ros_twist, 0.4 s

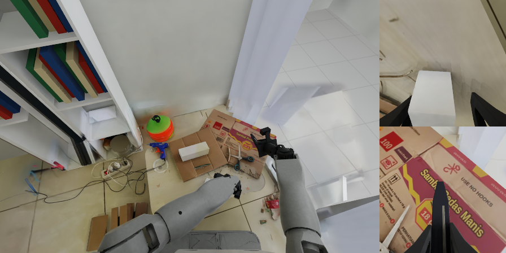R 592 -293 91, 67 24 -70, 35 -94 1, 20. L 376 -60 29, 16 18 -97, -93 36 -9, 58. Base. Camera 161 60 990, 51 1 -86, 0 -100 0

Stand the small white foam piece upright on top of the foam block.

right_twist: {linear: {x: 0.000, y: 0.000, z: 0.000}, angular: {x: 0.00, y: 0.00, z: 0.00}}
right_gripper: {position: 0.009}
left_twist: {linear: {x: 0.029, y: 0.001, z: 0.010}, angular: {x: 0.00, y: -0.06, z: 0.02}}
left_gripper: {position: 0.024}
cmd_vel: {linear: {x: 0.000, y: 0.000}, angular: {z: 0.000}}
